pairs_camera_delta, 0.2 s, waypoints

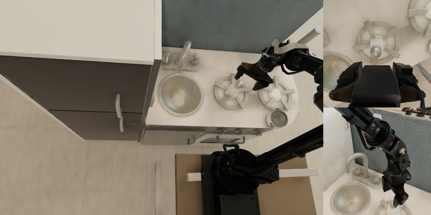R 259 -82 659, -13 28 95, 84 54 -4, 56. Camera 700, 13 -30 -95

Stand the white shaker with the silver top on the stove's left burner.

position x=+0 y=+2 z=-1 rotation rx=-1.3 ry=-0.2 rz=-0.7 grip=+1
